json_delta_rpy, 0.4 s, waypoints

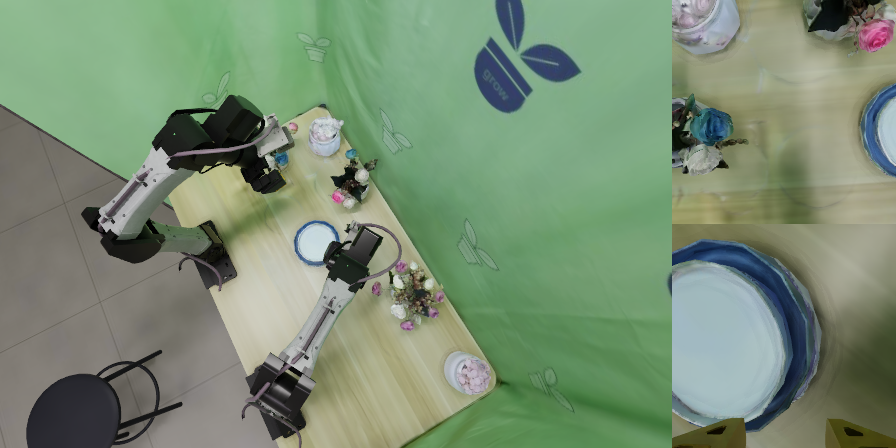R 329 31 114, 4 39 -92, 61 -74 -29, 29. L 276 272 304, 47 0 -88, -2 -100 -2, 94. Camera 251 -92 1035, 11 21 -97, 88 -47 0

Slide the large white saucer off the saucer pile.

{"right": {"position": {"x": -0.1, "y": 21.3, "z": -38.8}, "rotation": {"roll": 0.2, "pitch": -0.3, "yaw": 1.7}}}
